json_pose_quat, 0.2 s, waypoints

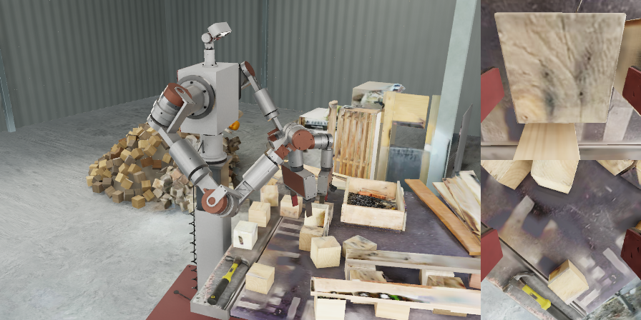R 472 -320 265, 13 12 -98, 68 -73 0, 84. L 504 108 99, 0 0 -100, -4 -100 0, 84. Base. Head 0 57. Camera 681 -1697 950, -29 89 -34, 95 31 0
{"right": {"position": [0.472, -0.320, 0.265], "rotation": [0.031, -0.927, -0.365, -0.085], "gripper": 0.084}, "left": {"position": [0.504, 0.108, 0.099], "rotation": [0.001, 1.000, -0.019, -0.002], "gripper": 0.084}, "base": [0.000, 0.000, 0.000], "head": [0.000, 1.000]}

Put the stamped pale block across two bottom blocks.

{"left": {"position": [0.505, 0.109, 0.123], "rotation": [0.001, 1.000, -0.011, -0.001]}, "base": [0.000, 0.000, 0.001], "head": [0.000, 0.999]}
